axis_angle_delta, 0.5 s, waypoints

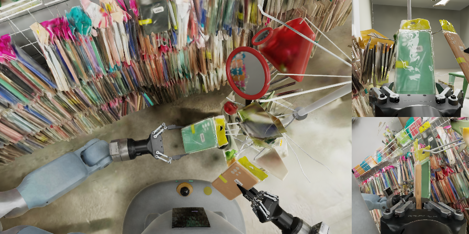R 162 -162 691, 67 74 0, 66 -59 -47, 10. L 309 -9 628, 13 -99 3, -99 -13 -3, 89. Camera 187 30 1536, 22 -1 -98, -3 -100 0

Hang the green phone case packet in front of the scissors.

right position: -0.1 0.1 0.0; rotation: -0.75 0.29 0.59 0.1; gripper: 0.0
left position: 0.3 -1.2 0.3; rotation: -0.78 0.31 0.55 3.8; gripper: 6.3
